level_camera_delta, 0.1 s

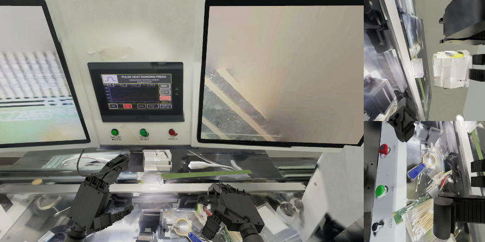R 111 570 339, -43 90 6, -46 -16 -87, 124, tips -60 -28 152, -102 -169 146, -78 -190 142, -6 -90 64. L -197 505 404, 56 61 56, -9 -63 77, 122, tips -61 50 146, -92 187 128, -71 215 121, -11 105 32. Base. Camera 743, 0 50 87, 100 0 0

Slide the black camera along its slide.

R500500500500500500501t500500500i500499500m500499500r500500500 L526497502501499500501i501498500m500500500r500500500 B500500500
